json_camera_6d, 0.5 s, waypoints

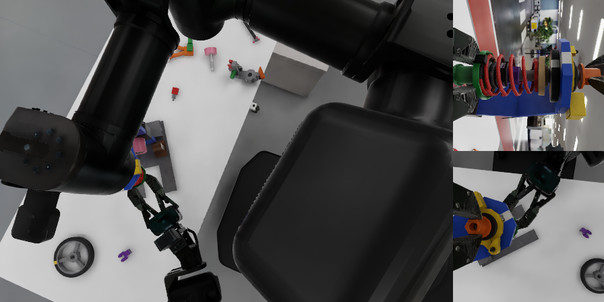R -251 40 610, 1 17 98, -97 -24 5, 21. L -247 75 767, -61 -78 16, 80 -60 11, 26. Camera 958, 0 -18 -98
{"right": {"position": [-0.251, 0.040, 0.610], "rotation": [-0.243, 0.955, -0.167, -0.970, -0.239, 0.048], "gripper": 0.021}, "left": {"position": [-0.247, 0.075, 0.767], "rotation": [-0.010, -0.191, -0.982, 0.796, -0.596, 0.108], "gripper": 0.026}}

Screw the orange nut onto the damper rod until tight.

{"right": {"position": [-0.251, 0.041, 0.610], "rotation": [-0.239, 0.955, -0.175, -0.971, -0.234, 0.046], "gripper": 0.046}, "left": {"position": [-0.247, 0.075, 0.767], "rotation": [-0.012, -0.193, -0.981, 0.795, -0.597, 0.108], "gripper": 0.000}}
